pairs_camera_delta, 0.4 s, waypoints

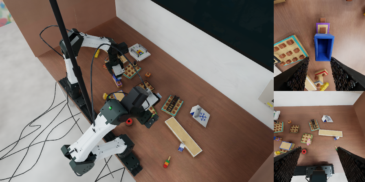R 58 92 873, 54 10 84, 61 64 -47, 91. L -144 -126 1323, 1 58 82, -89 38 -25, 54. Camera 1070, 0 -59 -81

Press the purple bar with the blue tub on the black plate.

L: position x=-7 y=+29 z=+31 rotation rx=-1.0 ry=-1.1 rz=+0.2 grip=-1
